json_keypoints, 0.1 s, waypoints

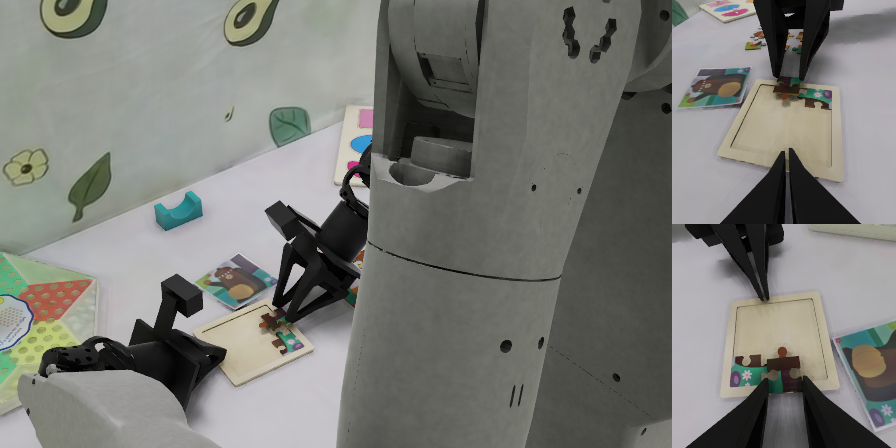R 390 95 25, 8 73 -68, 98 -17 -7, 28. L 382 206 17, 12 -89 -45, -99 -12 -1, 3. Camera -329 611 823, 61 -51 -61, -64 -77 0
{"right": {"points": [381.2, 7.0, 106.0, 366.5, 98.9, 26.4, 414.1, 90.6, 22.8]}, "left": {"points": [368.1, 312.6, 71.3, 370.6, 204.8, 17.2, 393.7, 207.7, 17.5]}}

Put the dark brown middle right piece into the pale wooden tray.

{"right": {"points": [381.4, 9.7, 105.4, 367.3, 101.6, 26.3, 411.9, 94.2, 22.7]}, "left": {"points": [368.0, 312.2, 72.0, 370.7, 204.8, 17.4, 393.4, 207.8, 17.4]}}
